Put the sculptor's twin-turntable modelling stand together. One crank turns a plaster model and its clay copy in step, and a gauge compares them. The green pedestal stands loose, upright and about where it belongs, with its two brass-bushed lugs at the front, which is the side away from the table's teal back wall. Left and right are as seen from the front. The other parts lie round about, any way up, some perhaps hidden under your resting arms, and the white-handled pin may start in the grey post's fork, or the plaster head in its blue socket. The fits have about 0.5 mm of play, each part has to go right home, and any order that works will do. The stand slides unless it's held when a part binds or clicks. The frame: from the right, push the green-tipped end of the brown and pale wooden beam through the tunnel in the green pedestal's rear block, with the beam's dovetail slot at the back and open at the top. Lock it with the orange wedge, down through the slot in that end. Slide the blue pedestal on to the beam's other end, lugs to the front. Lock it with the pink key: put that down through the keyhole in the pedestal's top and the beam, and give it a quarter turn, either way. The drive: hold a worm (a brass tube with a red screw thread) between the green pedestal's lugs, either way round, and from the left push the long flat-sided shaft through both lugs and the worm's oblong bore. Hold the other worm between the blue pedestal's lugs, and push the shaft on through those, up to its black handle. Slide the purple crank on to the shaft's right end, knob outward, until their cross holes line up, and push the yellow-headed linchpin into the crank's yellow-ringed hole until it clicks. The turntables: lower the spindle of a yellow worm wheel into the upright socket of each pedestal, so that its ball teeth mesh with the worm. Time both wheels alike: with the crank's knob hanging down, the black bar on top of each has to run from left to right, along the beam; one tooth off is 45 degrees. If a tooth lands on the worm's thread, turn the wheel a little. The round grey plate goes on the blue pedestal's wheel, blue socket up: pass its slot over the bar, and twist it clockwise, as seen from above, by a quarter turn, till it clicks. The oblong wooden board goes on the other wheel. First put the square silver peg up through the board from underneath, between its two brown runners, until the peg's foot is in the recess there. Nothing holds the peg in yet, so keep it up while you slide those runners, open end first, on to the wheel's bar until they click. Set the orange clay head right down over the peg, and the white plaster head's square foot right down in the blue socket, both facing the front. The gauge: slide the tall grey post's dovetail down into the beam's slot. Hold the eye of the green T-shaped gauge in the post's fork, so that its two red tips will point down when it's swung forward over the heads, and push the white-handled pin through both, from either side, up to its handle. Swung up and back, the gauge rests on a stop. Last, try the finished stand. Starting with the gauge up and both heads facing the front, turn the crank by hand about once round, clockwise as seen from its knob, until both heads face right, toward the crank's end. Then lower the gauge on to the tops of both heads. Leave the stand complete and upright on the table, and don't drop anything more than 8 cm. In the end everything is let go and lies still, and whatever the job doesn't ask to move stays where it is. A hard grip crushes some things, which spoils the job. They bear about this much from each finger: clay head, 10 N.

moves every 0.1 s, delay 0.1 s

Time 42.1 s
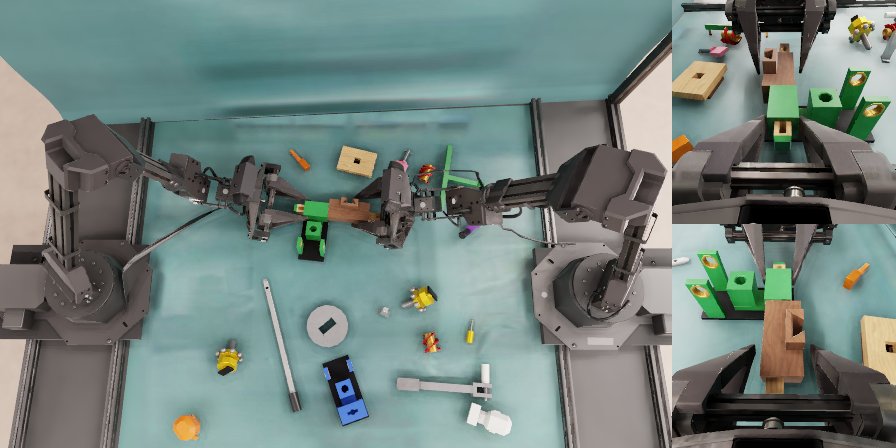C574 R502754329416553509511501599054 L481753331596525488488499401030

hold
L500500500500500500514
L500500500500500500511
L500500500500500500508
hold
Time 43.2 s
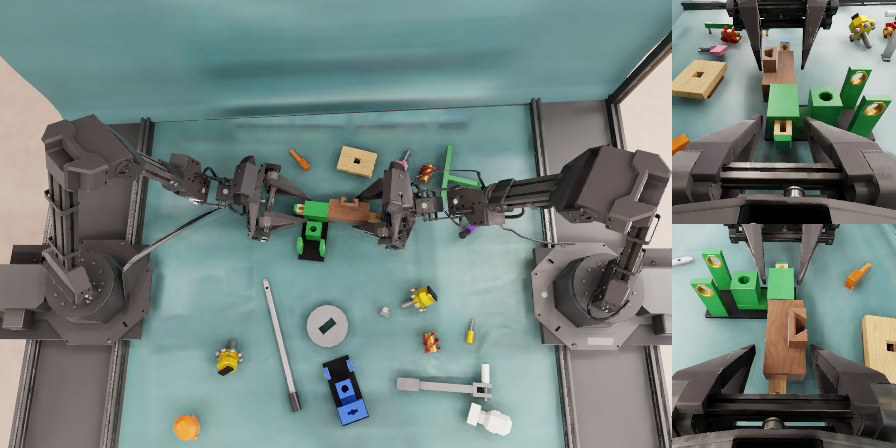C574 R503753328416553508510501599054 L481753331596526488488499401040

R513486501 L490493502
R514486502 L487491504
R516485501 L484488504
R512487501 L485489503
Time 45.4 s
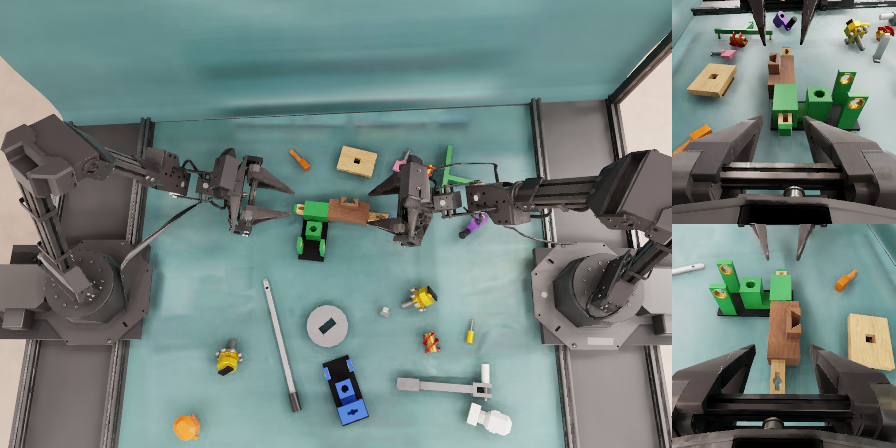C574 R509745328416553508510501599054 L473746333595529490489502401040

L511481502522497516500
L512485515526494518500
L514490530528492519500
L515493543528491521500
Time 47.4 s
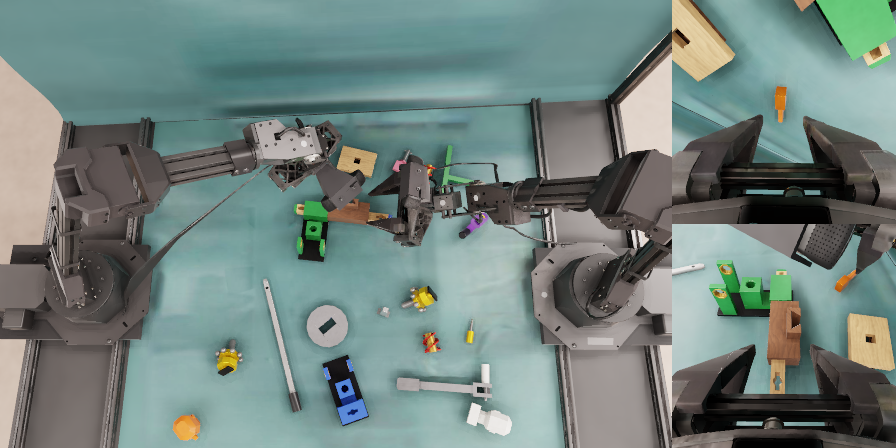C574 R509745328416553508510501599054 L478750355487596524427507432040

L505504504498501503500
L504499503
L504498502
L504498502
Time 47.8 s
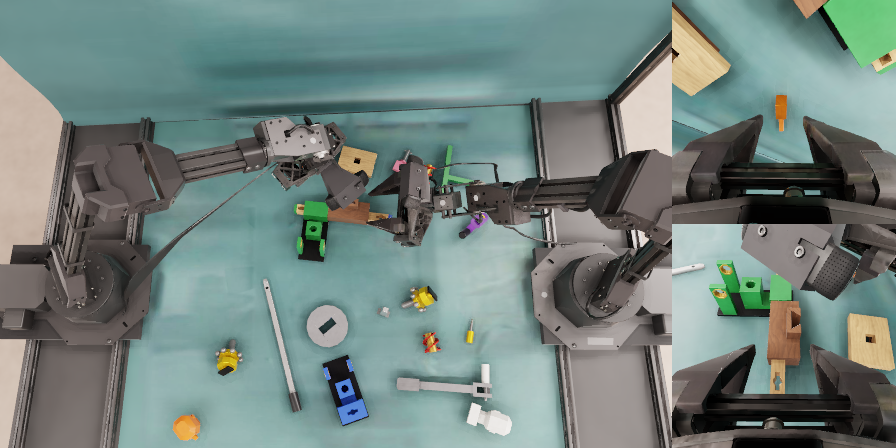C574 R509745328416553508510501599054 L479753356483596521426502433040

L504498502
L504498501
L502499501
hold
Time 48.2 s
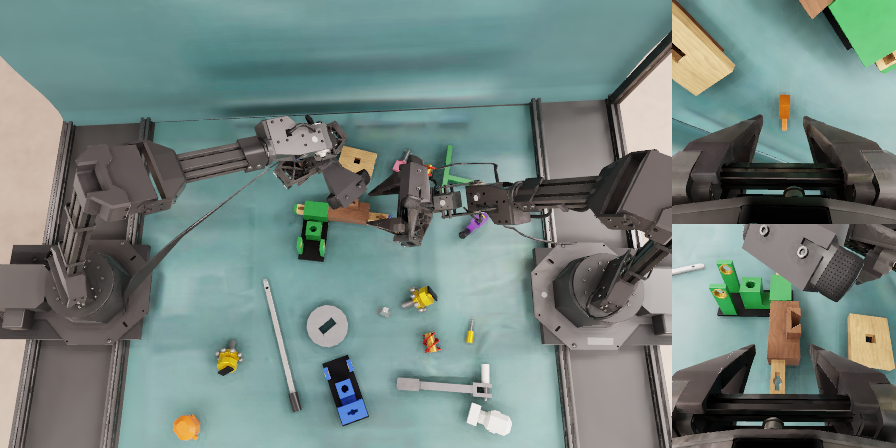C574 R509745328416553508510501599054 L480753356484596521426502433040

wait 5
L498507502
L495515504499499501500
L494520504
L493522504
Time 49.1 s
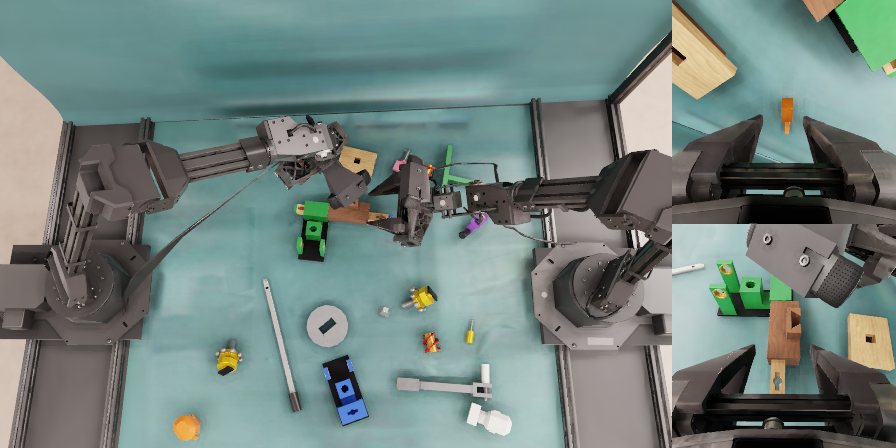C574 R509745328416553508510501599054 L480755357484596521425502433040

L494516502499500501481
L495510499500500501481
L494506498500499501490
L495505498
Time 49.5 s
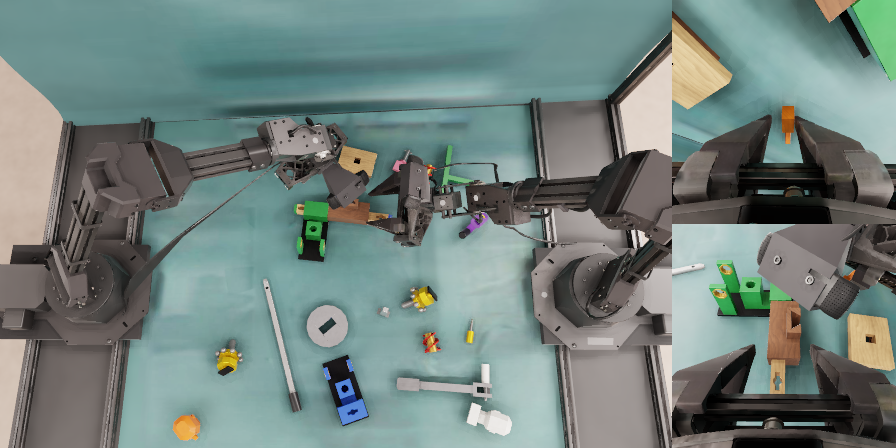C574 R509745328416553508510501599054 L479759358484597521425502433022

L496503498
L496503498
L496503499
L498501499
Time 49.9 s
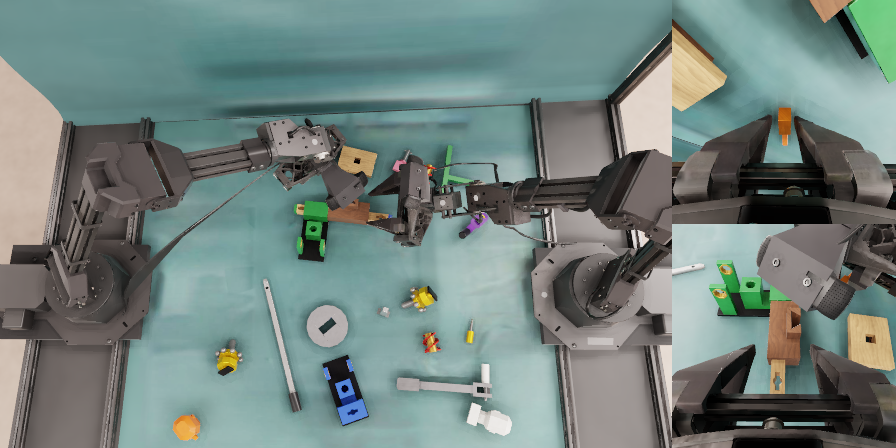C574 R509745328416553508510501599054 L478760357483596520426501433022

L499500500500500500478
L500500500500500500478
L500499500500500500489
L500500500500500500489
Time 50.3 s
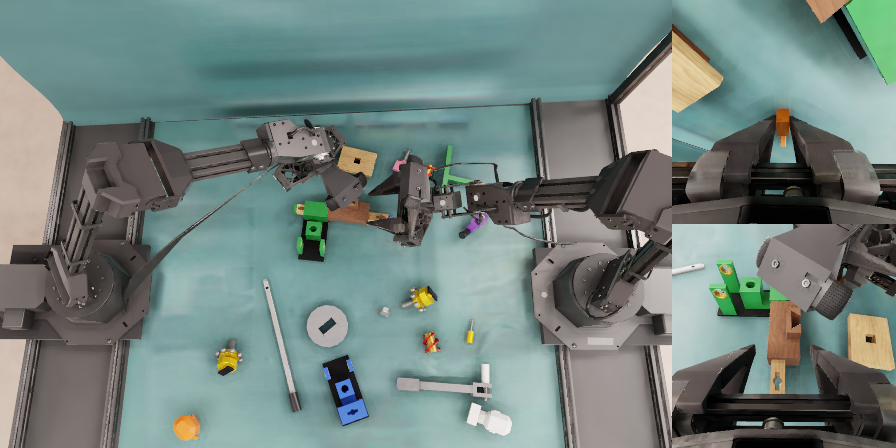C574 R509745328416553508510501599054 L478760357483596520426501433011

L500499500500500500489
L499488500
L499477500
L501469501
L503464502
L505472503501501497490
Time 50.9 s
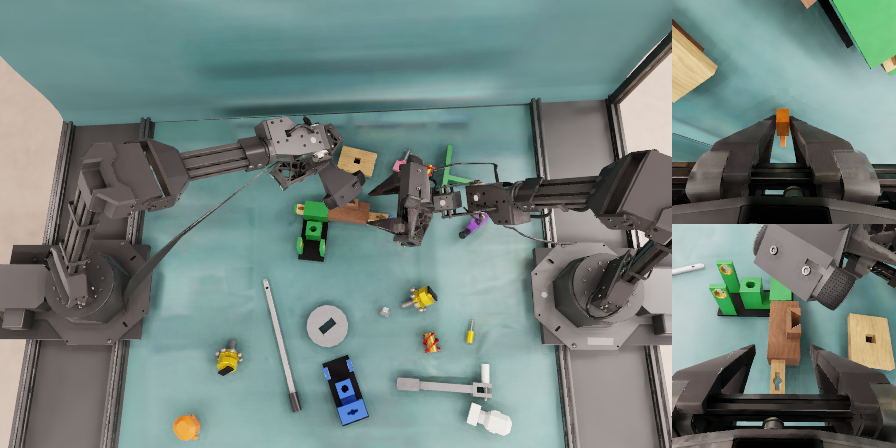C574 R509745328416553508510501599054 L477756357480596519426498432011

L506481503501501497490
L506487503501501497490
L506488503501501497490
L506488503501501497490
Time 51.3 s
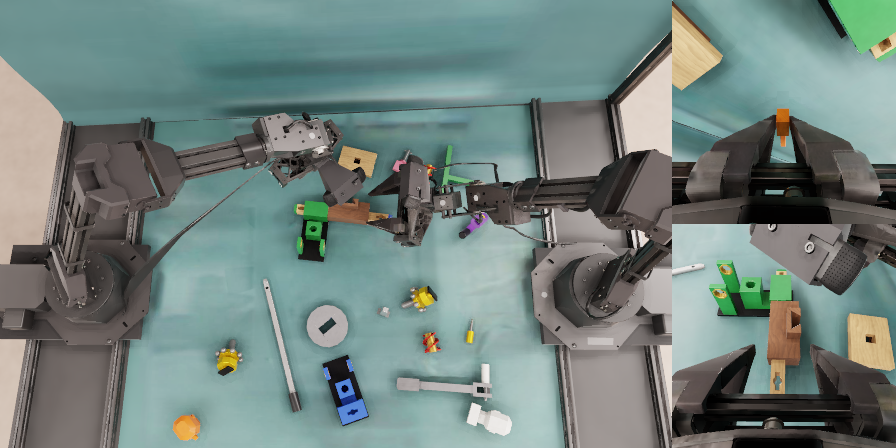C574 R509745328416553508510501599054 L477753357480596519426498432011

L505489503501501497490
L505491502
L503494501
L501497501
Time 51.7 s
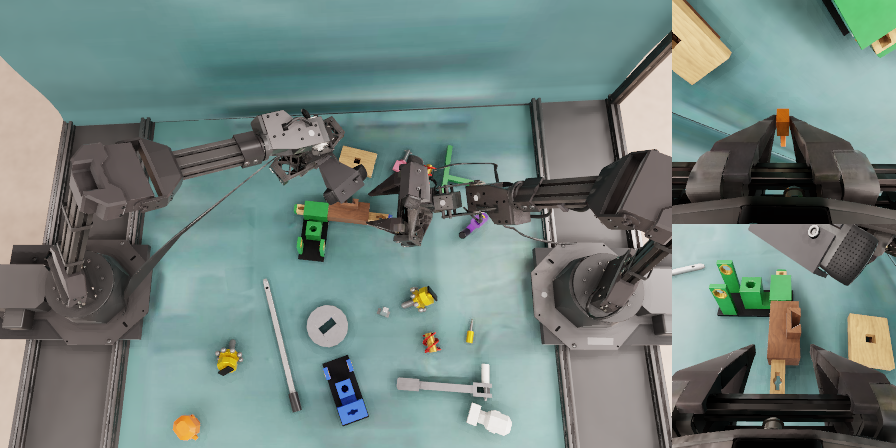C574 R509745328416553508510501599054 L478750357483597520426500433011

hold
hold
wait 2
L500492498505497496490
L499485496509493491490
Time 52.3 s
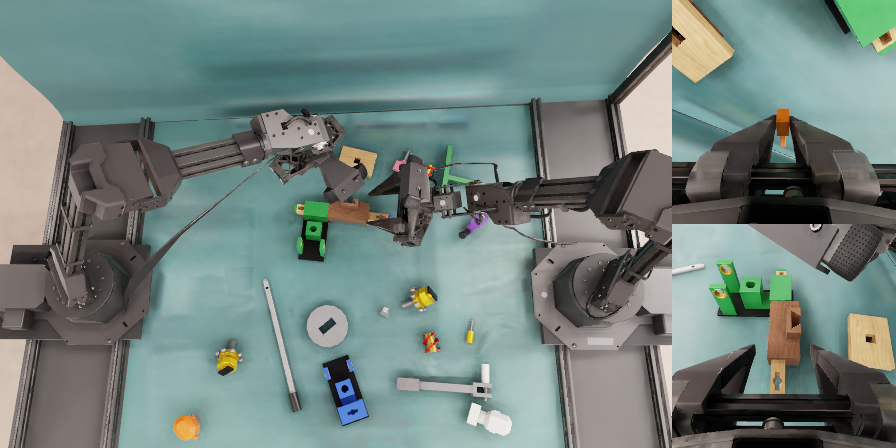C574 R509745328416553508510501599054 L478749358484597520426502433011

L498479496514490483490
L499479495517488477490
L503484500516489471490
L505490506514491469490
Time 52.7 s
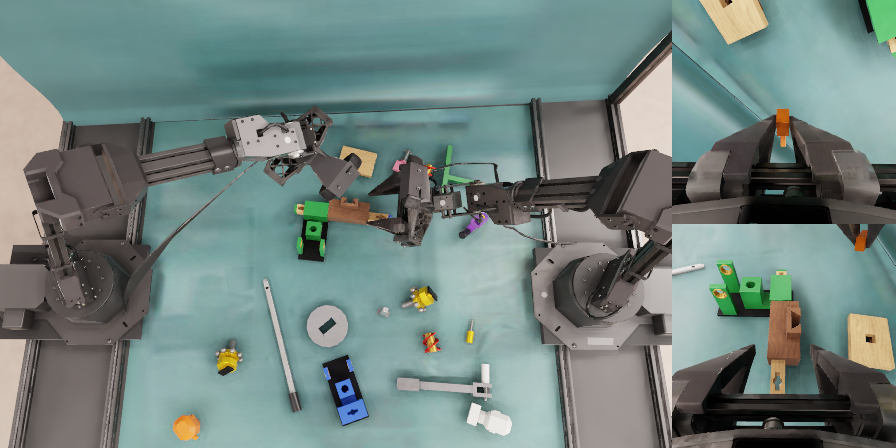C574 R509745328416553508510501599054 L478740359502593536441530425011

L507496506509494468490
L506498506506495468490
L505498500501497468490
L505499494497499469490
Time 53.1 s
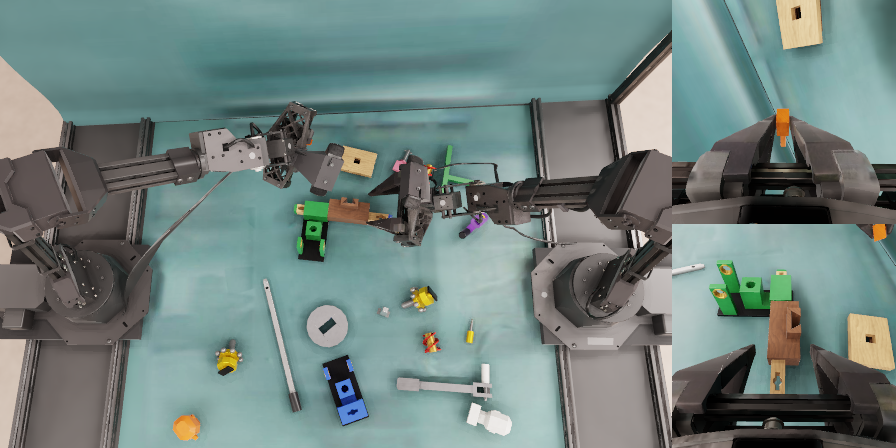C574 R509745328416553508510501599054 L481736361535580548468558426011

L504499483493502469490
L502499475489504470490
L499499466485506471490
L497500460481507472490
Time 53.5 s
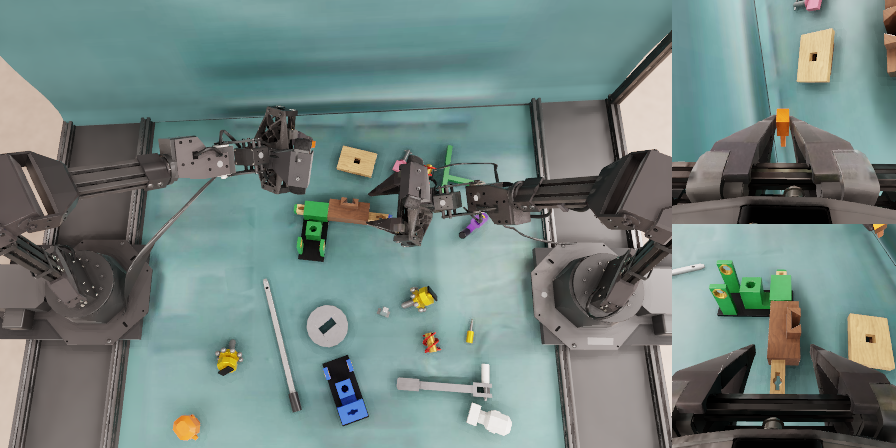C574 R509745328416553508510501599054 L483731357564564542491560421011

L494503453478511476490
L492505450475513478490
L490510452473513481490
L488513457471513483490
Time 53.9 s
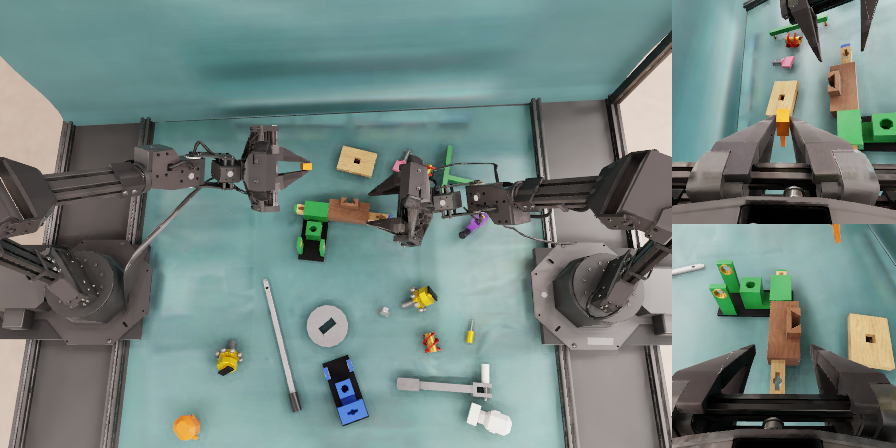C574 R509745328416553508510501599054 L482728341588545516498536407011

L489517468473512486490
L490523480475510489490
L491525487478507493490
L491523489481505495490
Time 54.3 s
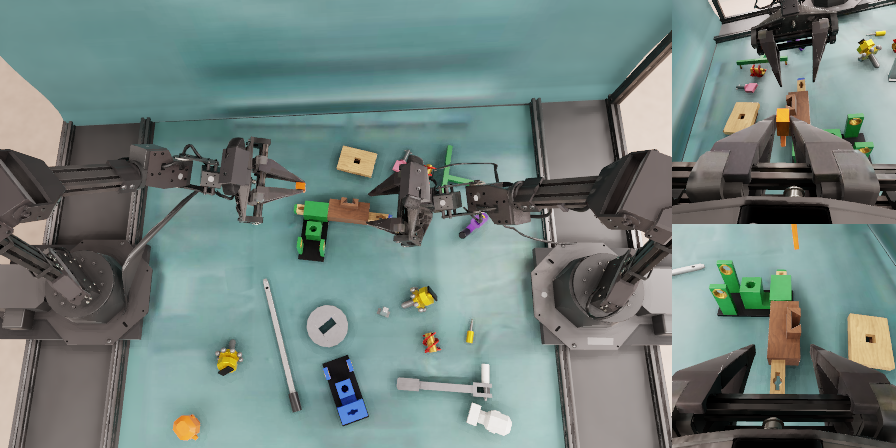C574 R509745328416553508510501599054 L480728334595531496491515401011

L493523491486504498490
L494524492489502500490
L495525493492501502490
L496526495494500502490
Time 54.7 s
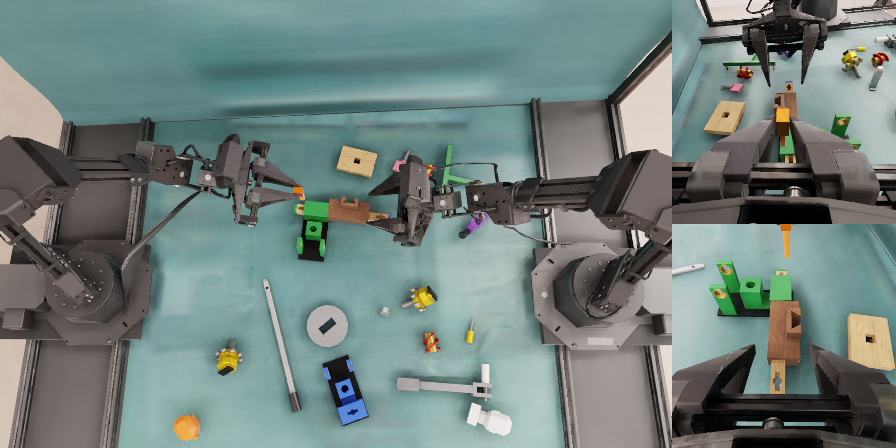C574 R509745328416553508510501599054 L479731333596526489488504401011

L496523495495500502490
L496519495495500503490
L496516495495500503490
L496515495495500503490
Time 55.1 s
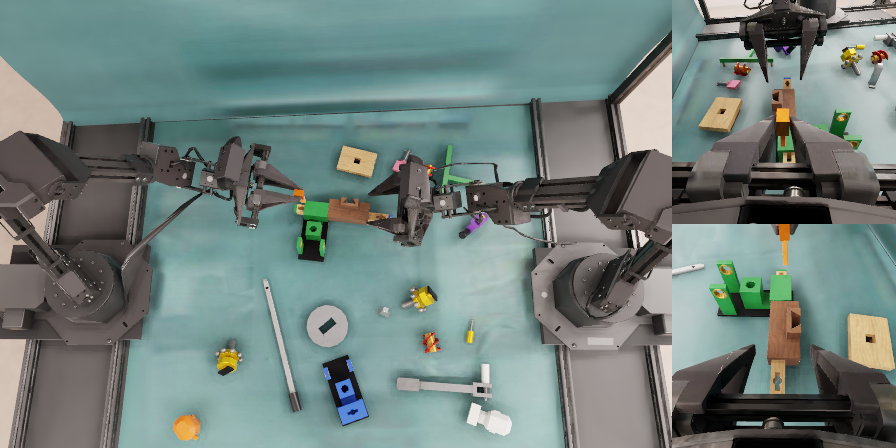C574 R509745328416553508510501599054 L479734332596525488487503401011

L496515495495500503490
L496515495495499503490
L496511496496499502490
L498506497
L499504498
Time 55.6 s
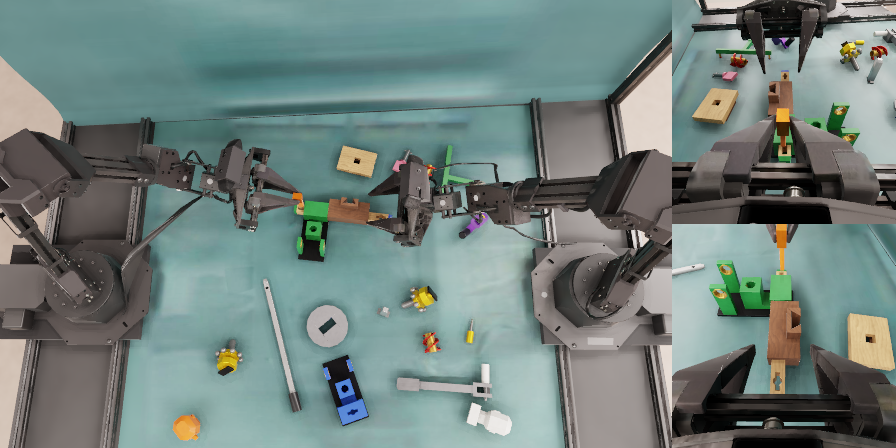C574 R509745328416553508510501599054 L478737332596527488488500401011

L500502499
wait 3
L500501500
L499503499500500499490
L500503500
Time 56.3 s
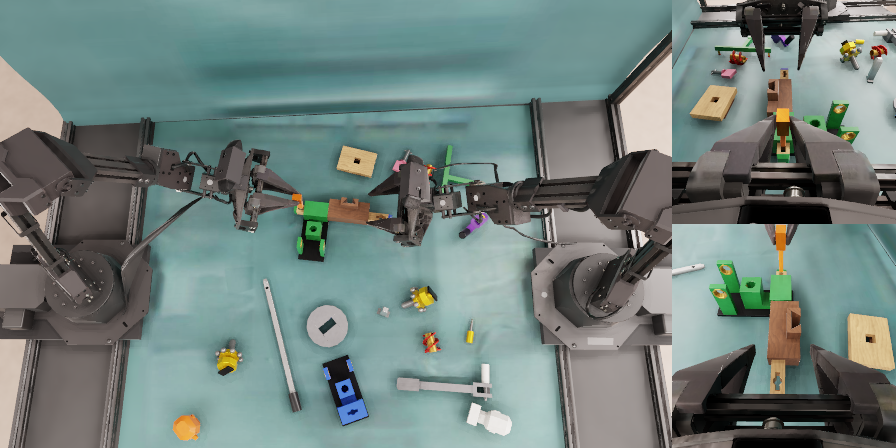C574 R509745328416553508510501599054 L478738331596527488488499401011

L500502500
L500503500
L500503500
L500504500
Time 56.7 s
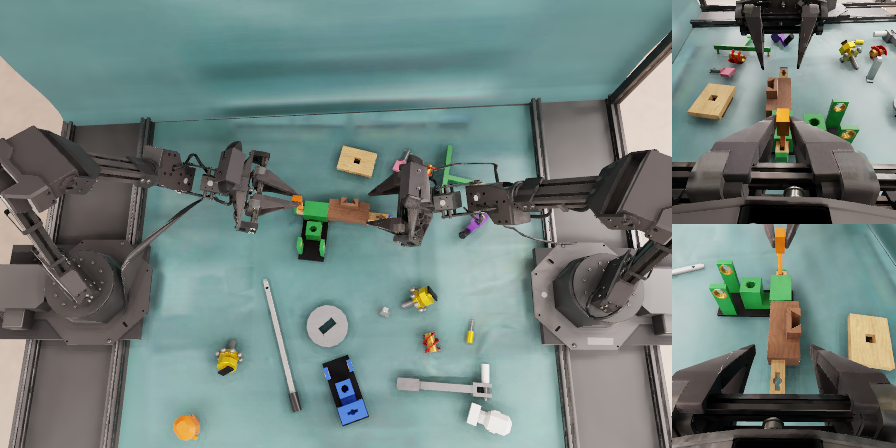C574 R509745328416553508510501599054 L478739331596526488488498401011

L501505500
L501506500
L501507500
L501506500
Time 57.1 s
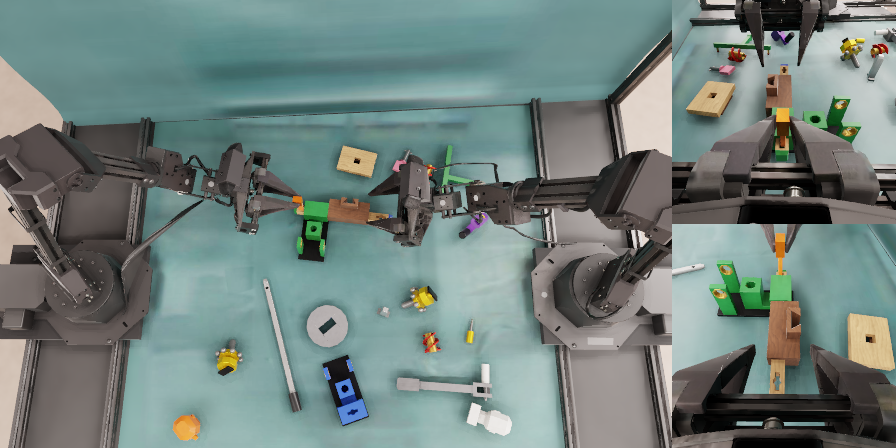C574 R509745328416553508510501599054 L478740331596526488488498401011

L500505500
L500505501
L500505500
L500505500
L500505500
L500505500
L500505500
L500504501
L500504501
L500504500
L500504500
L500504501
L501508500
L501512500501501501490
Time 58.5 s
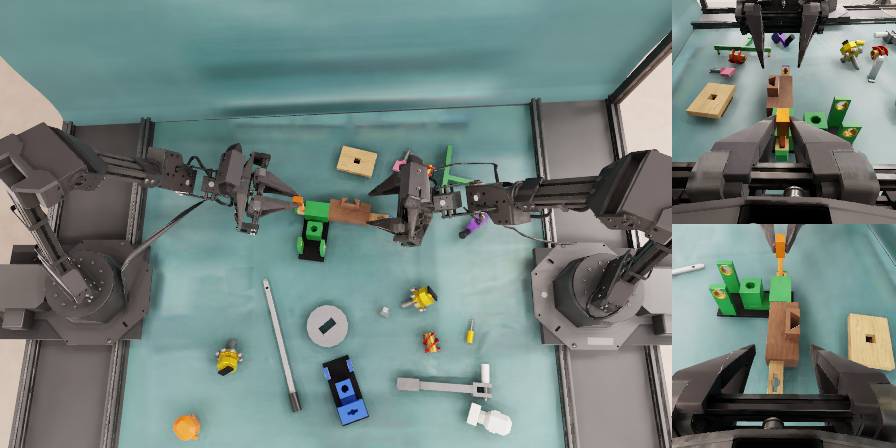C574 R509745328416553508510501599054 L478740331596524488488499401011

L501514501
L500518501500501502490
L500520500500501503490
L499523499499501504490
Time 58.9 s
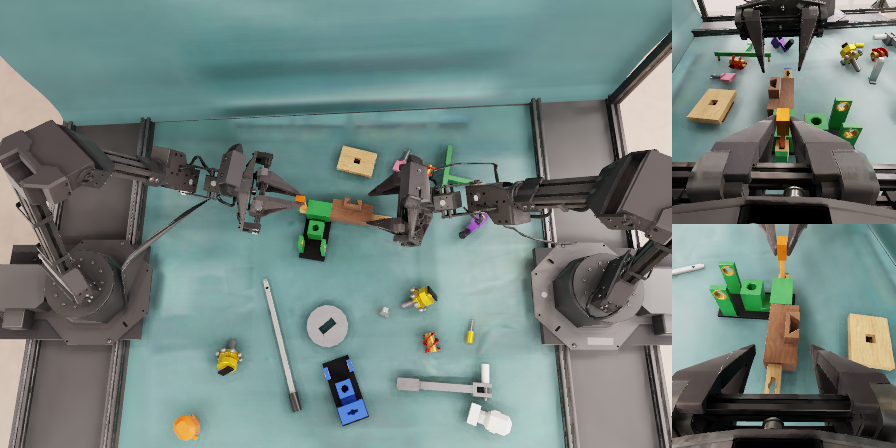C574 R509745328416553508510501599054 L479740332597521487487501401011

L497524498499501505490
L495527498498500506490
L494529497498500508490
L494531497498500509490
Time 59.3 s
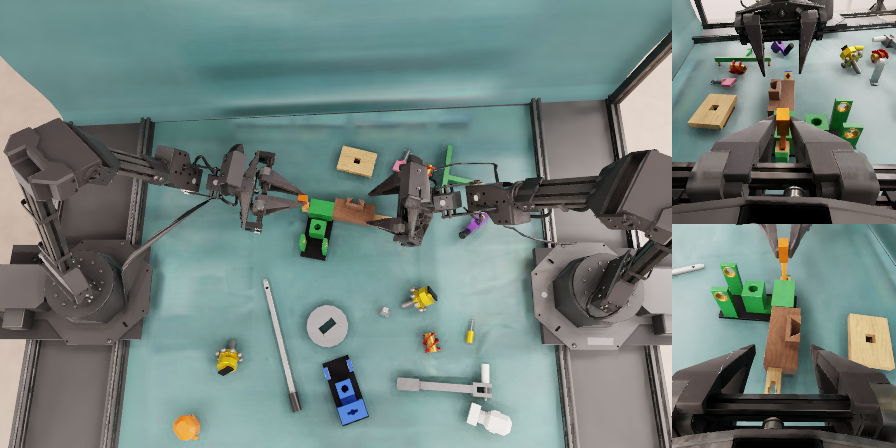C574 R509745328416553508510501599054 L480740332597518487486503401011

L494531497497500509490
L493530497497500509490
L493530497497500509490
L492530497497500509490
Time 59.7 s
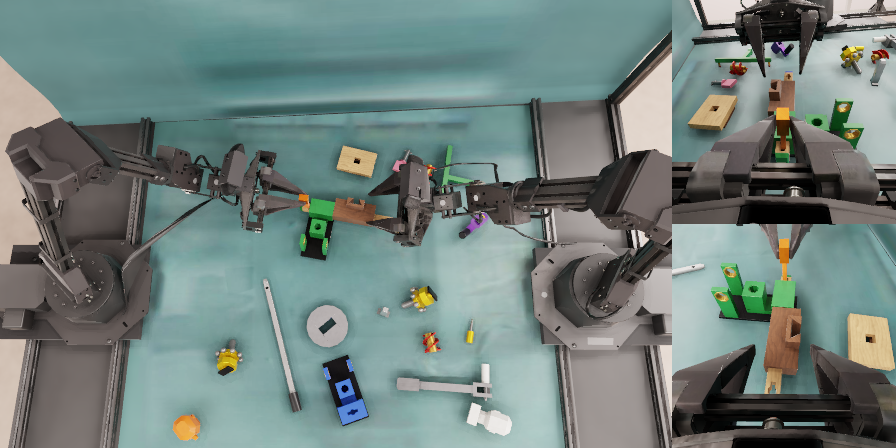C574 R509745328416553508510501599054 L481740332597518486486503401011

L492530497497500509490
L492530497497499509490
L492530497497499509490
L492530496497500509490
L492530496497500509490
L492530496497500509490
L492530496497500509490
L492530496497500509490
L492530496497500509490
L500500500500500500490
hold
L500498500
hold
L499504501499501501490
L500508501499502501490
L500512501498503501490
